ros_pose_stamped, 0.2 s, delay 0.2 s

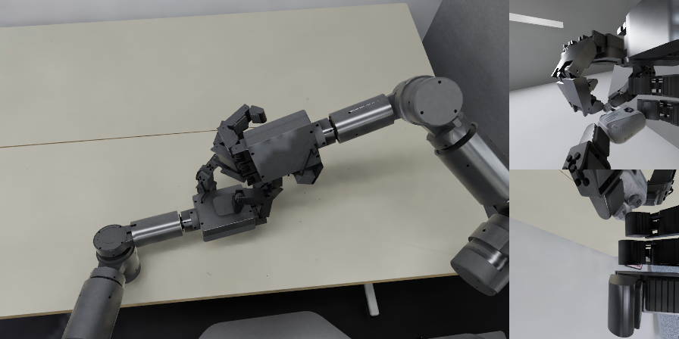R 490 9 238, 84 24 -48, 9 -95 -31, 8, tips -60 -80 124, -61 -98 123, -33 -102 109, -6 -90 65. L 468 17 190, 56 -7 83, -24 -97 9, 44, tips -57 84 127, -68 144 127, -38 150 126, -11 105 32. Camera 58 47 887, 48 -6 -88, -12 -99 0
right_pose: {position: {x: 0.4903, y: 0.0087, z: 0.2377}, orientation: {x: -0.859, y: 0.036, z: -0.484, w: 0.162}}
right_gripper: {position: 0.0083}
right_thumb: {thumb_x: -0.0601, thumb_y: -0.0801, thumb_z: 0.1239}
right_index: {index_x: -0.0614, index_y: -0.0984, index_z: 0.1226}
right_middle: {middle_x: -0.0333, middle_y: -0.1024, middle_z: 0.1087}
right_ring: {ring_x: -0.0056, ring_y: -0.0903, ring_z: 0.0646}
left_pose: {position: {x: 0.4676, y: 0.0174, z: 0.1898}, orientation: {x: 0.293, y: 0.005, z: 0.947, w: 0.131}}
left_gripper: {position: 0.0437}
left_thumb: {thumb_x: -0.0567, thumb_y: 0.0840, thumb_z: 0.1269}
left_index: {index_x: -0.0684, index_y: 0.1442, index_z: 0.1275}
left_middle: {middle_x: -0.0376, middle_y: 0.1504, middle_z: 0.1263}
left_ring: {ring_x: -0.0111, ring_y: 0.1049, ring_z: 0.0324}

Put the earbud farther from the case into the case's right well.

right_pose: {position: {x: 0.4893, y: 0.0080, z: 0.2356}, orientation: {x: -0.859, y: 0.036, z: -0.485, w: 0.161}}
right_gripper: {position: 0.0072}
right_thumb: {thumb_x: -0.0599, thumb_y: -0.0799, thumb_z: 0.1241}
right_index: {index_x: -0.0617, index_y: -0.0992, index_z: 0.1234}
right_middle: {middle_x: -0.0333, middle_y: -0.1022, middle_z: 0.1084}
left_pose: {position: {x: 0.4678, y: 0.0175, z: 0.1896}, orientation: {x: 0.293, y: 0.005, z: 0.947, w: 0.131}}
left_gripper: {position: 0.0425}
left_thumb: {thumb_x: -0.0566, thumb_y: 0.0838, thumb_z: 0.1272}
left_index: {index_x: -0.0686, index_y: 0.1446, index_z: 0.1276}
left_middle: {middle_x: -0.0374, middle_y: 0.1499, middle_z: 0.1261}
left_ring: {ring_x: -0.0112, ring_y: 0.1049, ring_z: 0.0323}
